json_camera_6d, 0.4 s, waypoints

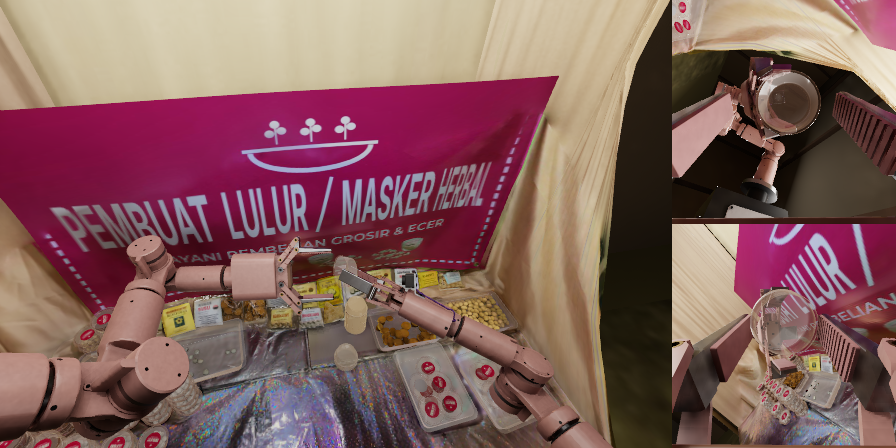R 26 95 601, -88 -39 28, 28 5 96, 56. L -5 95 610, 100 -4 -2, -4 -100 -4, 81. Base. Camera 833, 0 -77 -63
{"right": {"position": [0.026, 0.095, 0.601], "rotation": [0.392, -0.918, -0.065, 0.281, 0.052, 0.958], "gripper": 0.056}, "left": {"position": [-0.005, 0.095, 0.610], "rotation": [0.022, -0.039, 0.999, -0.041, -0.998, -0.038], "gripper": 0.081}, "base": [0.000, 0.000, 0.000]}

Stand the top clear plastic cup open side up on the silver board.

{"right": {"position": [0.026, 0.095, 0.601], "rotation": [0.392, -0.918, -0.065, 0.281, 0.052, 0.958], "gripper": 0.052}, "left": {"position": [0.005, 0.087, 0.603], "rotation": [0.022, -0.040, 0.999, -0.042, -0.998, -0.039], "gripper": 0.081}, "base": [0.000, 0.000, 0.000]}
